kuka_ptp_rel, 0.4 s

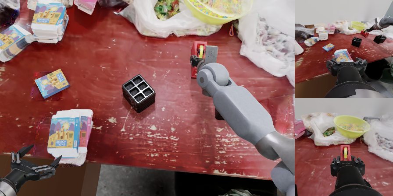R joints -15 68 -35 60 77 -26 35, 772 -158 86, 75 0 -66, 1 -100 1, 52. L joints 130 -71 -73 -135 -29 31 31, 293 343 181, 77 -22 -60, -26 -97 2, 102. Camera 101 5 1010, 44 4 -90, 10 -100 0

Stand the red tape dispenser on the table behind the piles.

R: PTP_REL {A1 -0.82, A2 1.56, A3 -1.15, A4 -3.69, A5 -1.52, A6 2.72, A7 -2.11}
R: GRIP(39.7)
